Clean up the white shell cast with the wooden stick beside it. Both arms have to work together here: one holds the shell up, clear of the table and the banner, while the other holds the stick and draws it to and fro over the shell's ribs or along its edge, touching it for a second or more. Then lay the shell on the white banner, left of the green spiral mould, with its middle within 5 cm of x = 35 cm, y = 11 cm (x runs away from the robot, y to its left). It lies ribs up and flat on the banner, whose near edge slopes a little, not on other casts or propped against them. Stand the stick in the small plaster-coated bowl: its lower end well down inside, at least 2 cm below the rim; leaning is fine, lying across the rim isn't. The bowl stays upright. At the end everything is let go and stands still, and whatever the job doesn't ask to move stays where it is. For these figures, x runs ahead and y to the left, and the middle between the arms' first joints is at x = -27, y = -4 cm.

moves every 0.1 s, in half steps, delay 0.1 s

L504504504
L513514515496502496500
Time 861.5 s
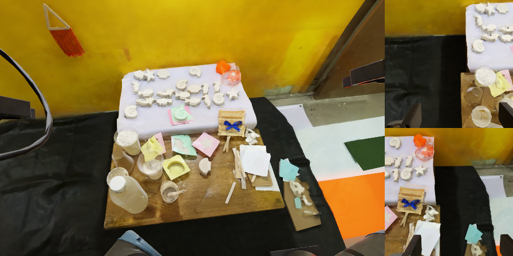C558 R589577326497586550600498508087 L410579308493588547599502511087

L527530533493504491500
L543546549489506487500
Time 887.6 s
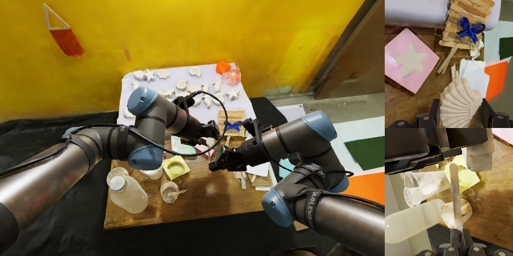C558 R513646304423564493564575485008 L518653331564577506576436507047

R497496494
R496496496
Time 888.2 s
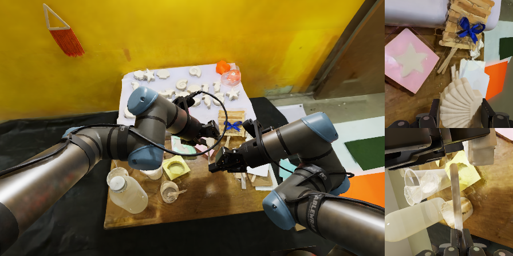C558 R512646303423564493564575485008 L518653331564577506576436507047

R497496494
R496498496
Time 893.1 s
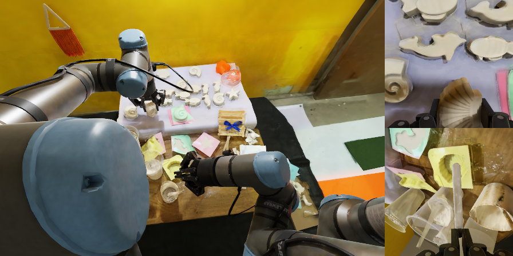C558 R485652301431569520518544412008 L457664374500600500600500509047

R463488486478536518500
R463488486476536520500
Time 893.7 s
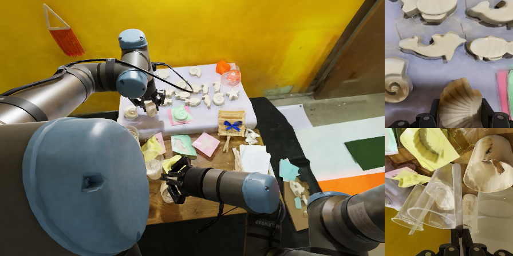C558 R475647298427561530481524405008 L457664374500600500600500509047

R477486486480524520500
R481486488482520516500
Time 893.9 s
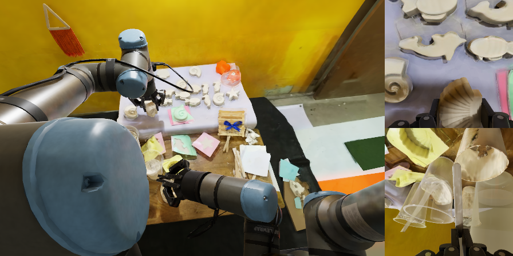C558 R473646296425558532472516405008 L457664374500600500600500509047

R485490488484518514500
R487490489487514513500
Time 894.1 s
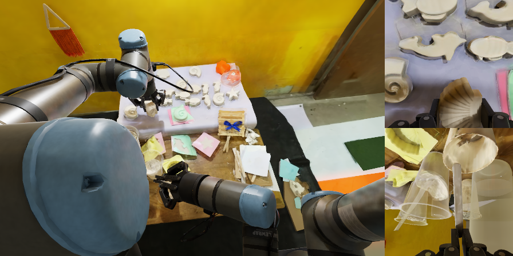C558 R471645295424556534465509407008 L457664374500600500600500509047

R489492491489512511500
R493496493491508507500
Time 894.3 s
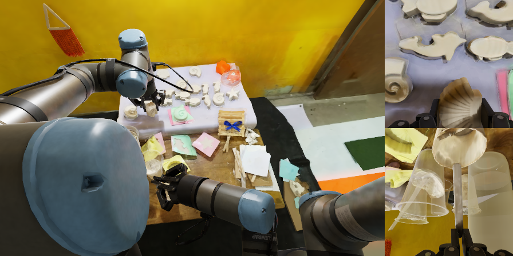C558 R469643294423554535460503408008 L457664374500600500600500509047

R496500496496506504500
hold
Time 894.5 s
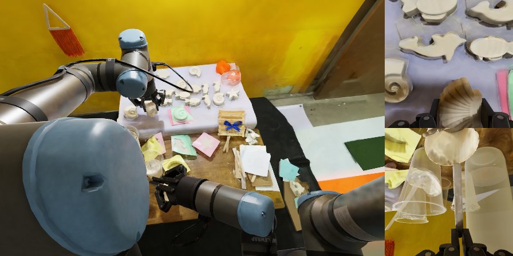C558 R469643294423553535459500409008 L457664374500600500600500509047

hold
hold
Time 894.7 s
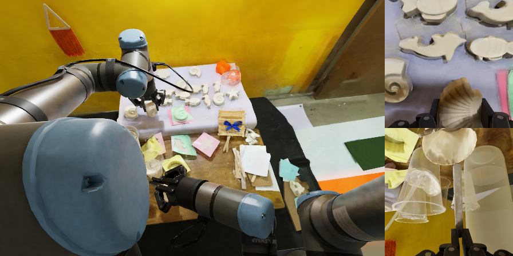C558 R469643294423553536458500409008 L457664374500600500600500509047

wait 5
R500512502 L500508500
R500524502 L500514500
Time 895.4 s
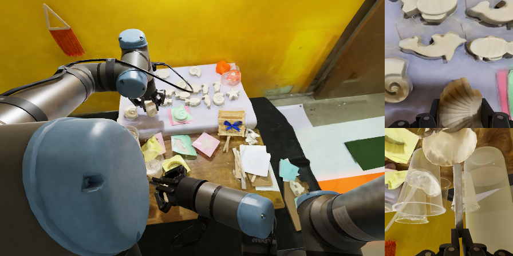C558 R469643294423553536458500409008 L457664374500600500600500509047

R500522500 L500514500
R500522500 L498516498
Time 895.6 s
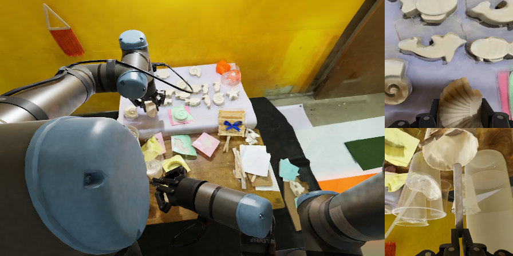C558 R469646294423553536458500409008 L457665375500600500600500509047

R500524500 L500518498
R500522500 L500516498
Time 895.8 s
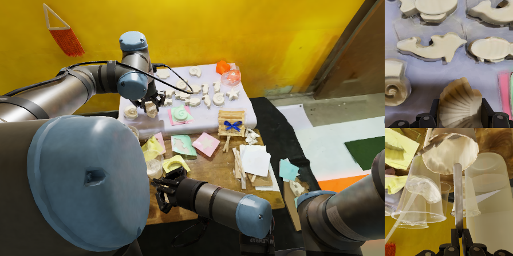C558 R469647294423553536458500409008 L457666375500600500600500509047

R500522500 L500516498
R500522500 L498516498
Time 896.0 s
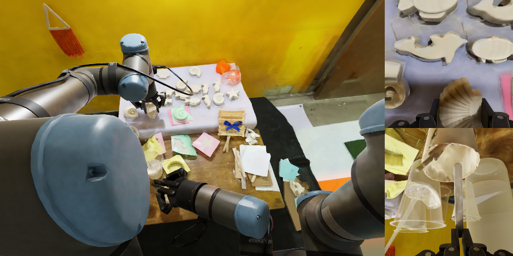C558 R469650294423553536458500409008 L457667375500600500600500509047

R500522500 L498516498
R500520500 L500514498
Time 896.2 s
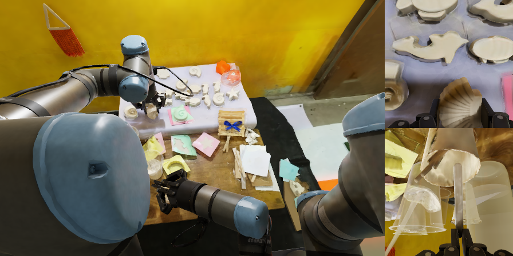C558 R469652294423553536458500409008 L457669375500600500600500509047

R500522500 L500516498
R500528500 L500518498
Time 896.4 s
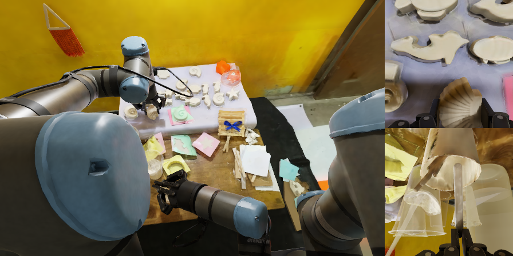C558 R469654294423553536458500409008 L457670375500600500600500509047

R500524500 L498516498
R500516500 L498514498
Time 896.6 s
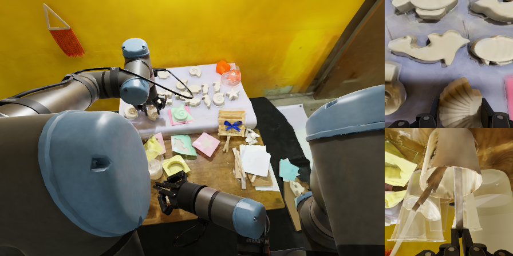C558 R469657294423553536458500409008 L457671375500600500600500509047

R500512500 L500512496
R498508500 L500508498
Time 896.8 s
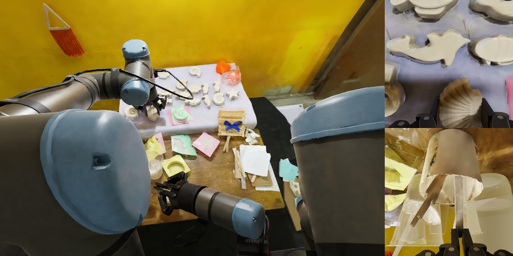C558 R469658294423553536458500409008 L457672375500600500600500509047

R498508500 L500506498
R498504500500500500518 L498504498500500500514
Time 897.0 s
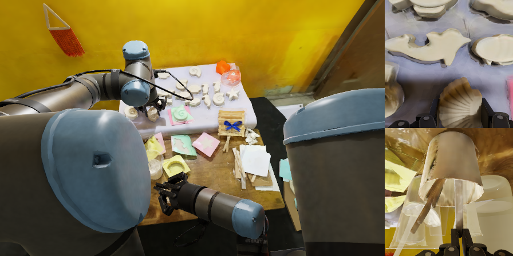C558 R469659294423553536458500409008 L457673374500600500600500509047

R500502500500500500518 L500502498500500500514
R498498500500500502516 L500502498500500500514
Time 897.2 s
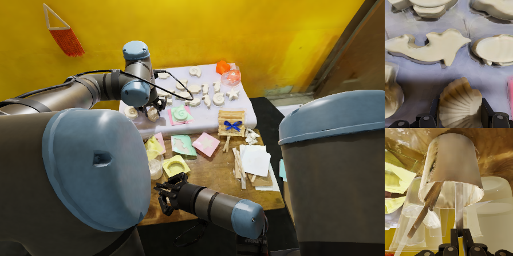C558 R469659294423553536458500409022 L457673374500600500600500509052

L500500500500498500508
hold
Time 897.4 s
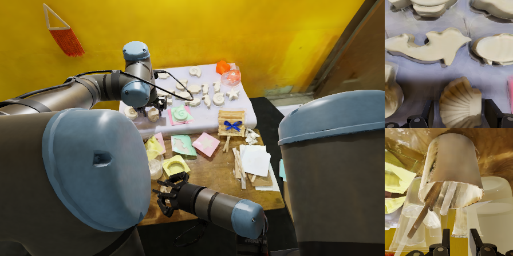C558 R469659294423553536458500409026 L457673374500600500600500509061

hold
hold
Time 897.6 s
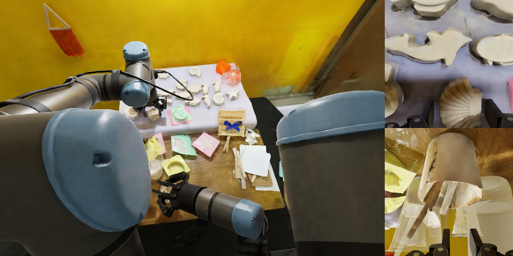C558 R469659294423553536458500409026 L457673374500600500600500510061

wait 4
R504490498 L500488500
R508478497 L500476500
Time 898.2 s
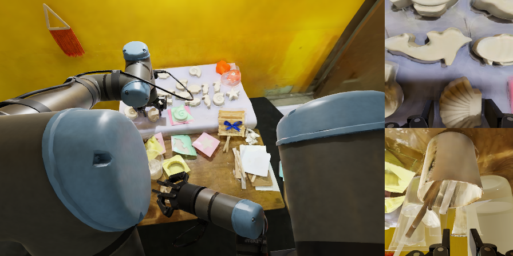C558 R469659294423553536458500409026 L457673374500600500600500510061

R508480497 L500476500
R508480497 L500474502500500500526
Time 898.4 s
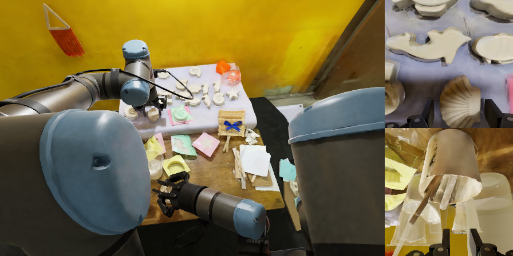C558 R470656293423553536458500409026 L457671374500600500600500510061

R509480495 L500472500500500500526
R513470495 L500462502500500500524
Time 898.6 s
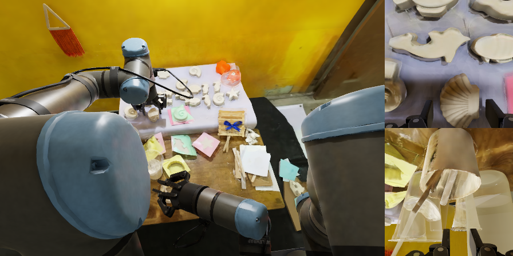C558 R470654293423553536458500409026 L457669374500600499600500510075

R511472495 L500464502502500500512
R513472495500500498519 L500464502
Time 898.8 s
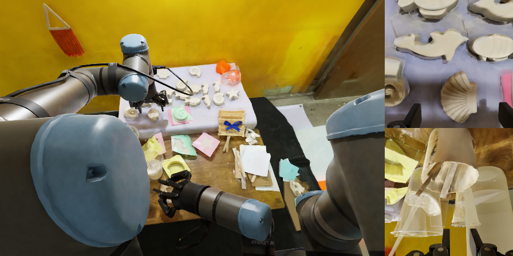C558 R471652293423553536458500409026 L457667374500600499600500510087

R511472493500500498519 L500464500
R513468495500500500518 L500462500
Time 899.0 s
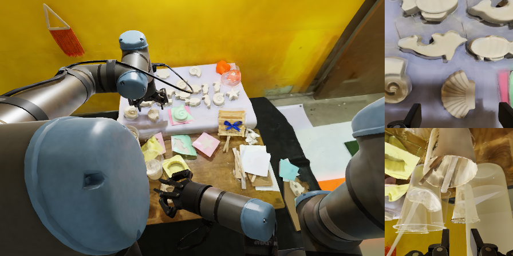C558 R472649292423553536458500409040 L457663374500600500600500510087

R511470495 L500462502
R508480497 L500472502
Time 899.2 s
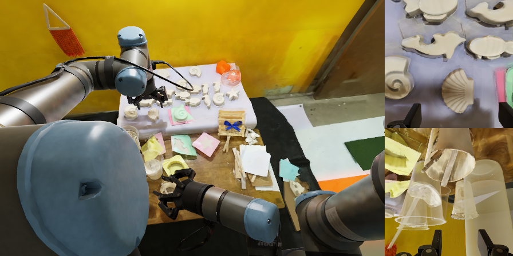C558 R473647292423553536458500409045 L457661374500600500600500510087

R504492496 L500484502
L500494500
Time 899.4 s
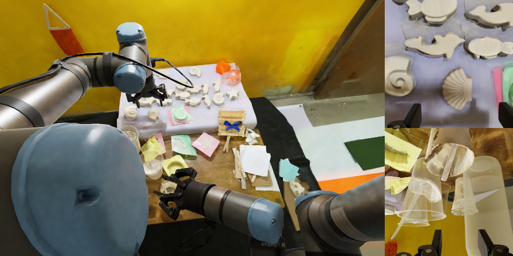C558 R474645291423553536458500409045 L457659374500600500600500510087

L500496502
L500496502
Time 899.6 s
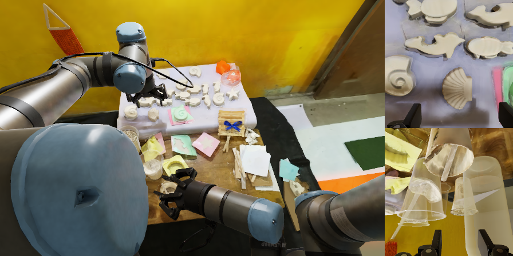C558 R474645291423553536458500409045 L457659374500600500600500510087

hold
hold
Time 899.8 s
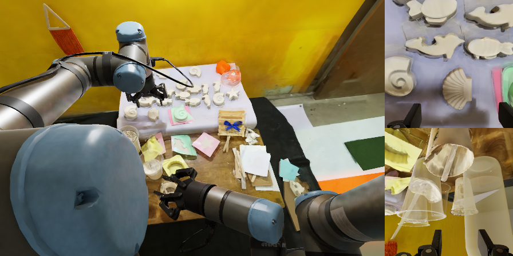C558 R474645291423553536458500409045 L457658374500600500600500510087

hold
hold
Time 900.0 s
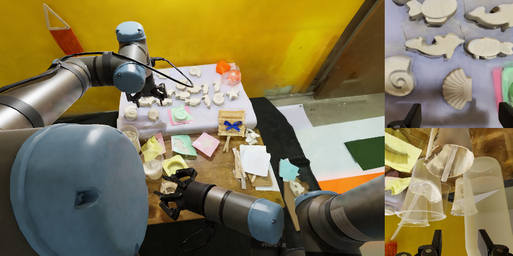C558 R474645291423553536458500409045 L457658374500600500600500510087

hold
hold
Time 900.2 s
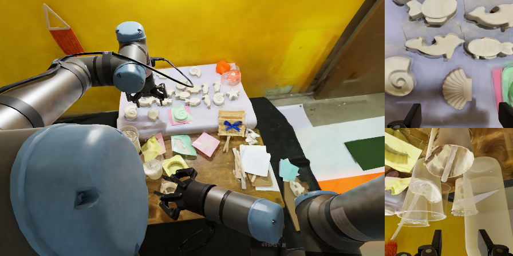C558 R474645291423553536458500409045 L457658374500600500600500510087

hold
hold
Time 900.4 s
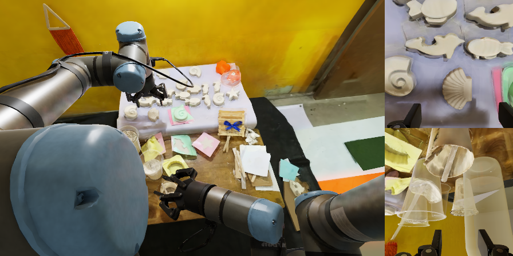C558 R474645291423553536458500409045 L457658374500600500600500510087

hold
hold
